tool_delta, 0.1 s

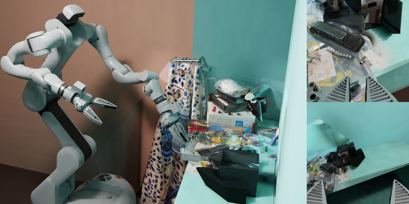R -219 615 1504, 87 38 -31, -43 28 -86, 119. L 161 814 1625, 50 78 -37, -63 3 -78, 29. Camera 916, 0 34 94, 100 0 0

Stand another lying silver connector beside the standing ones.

L503490496490502517501
